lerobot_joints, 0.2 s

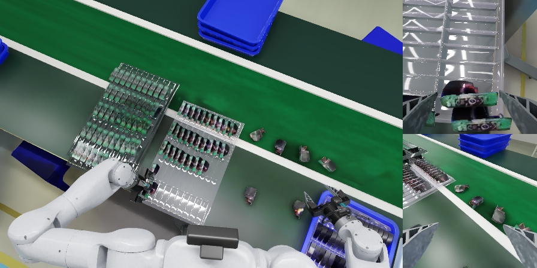R joints 7 48 -33 -120 50 7 33, 262 -394 219, 76 32 -57, 40 -92 2, 82. L joints 73 -9 -34 -110 -3 4 -52, 236 266 51, -6 -34 -94, -98 22 -2, 82. Camera 65 31 1258, 35 2 -94, 9 -100 1
{"right_j1.pos": 6.6, "right_j2.pos": 48.3, "right_j3.pos": -32.7, "right_j4.pos": -120.4, "right_j5.pos": 50.2, "right_j6.pos": 6.6, "right_j7.pos": 33.4, "right_grip.pos": 99, "left_j1.pos": 73.2, "left_j2.pos": -9.0, "left_j3.pos": -34.2, "left_j4.pos": -109.7, "left_j5.pos": -3.1, "left_j6.pos": 4.1, "left_j7.pos": -52.0, "left_grip.pos": 99}

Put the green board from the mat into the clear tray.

{"right_j1.pos": 6.6, "right_j2.pos": 44.2, "right_j3.pos": -35.6, "right_j4.pos": -118.7, "right_j5.pos": 46.7, "right_j6.pos": 4.3, "right_j7.pos": 35.1, "right_grip.pos": 99, "left_j1.pos": 72.0, "left_j2.pos": -4.1, "left_j3.pos": -35.8, "left_j4.pos": -112.3, "left_j5.pos": -6.6, "left_j6.pos": 2.9, "left_j7.pos": -53.5, "left_grip.pos": 100}
